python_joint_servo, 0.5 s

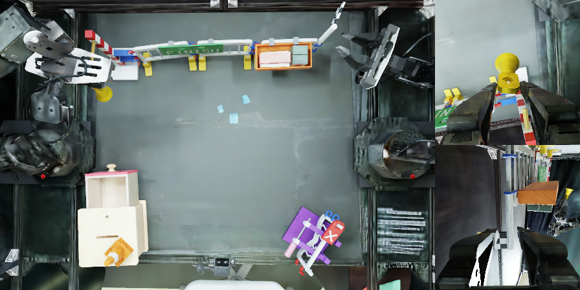R joints -98 11 64 104 86 15, 270 -293 152, 37 93 0, -93 37 0, 25. L joints 42 -18 15 -6 97 139, 153 274 239, -15 2 -99, 14 99 0, 26. Camera 8 -8 853, 2 3 -100, 0 -100 -3
right.servo_j([-1.712, 0.190, 1.125, 1.819, 1.509, 0.253])
right.gripper.move(0.025)
left.servo_j([0.733, -0.307, 0.269, -0.108, 1.701, 2.422])
left.gripper.move(0.026)

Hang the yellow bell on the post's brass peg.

right.gripper.move(0.026)
left.servo_j([0.829, -0.275, 0.256, -0.118, 1.701, 2.409])
left.gripper.move(0.000)
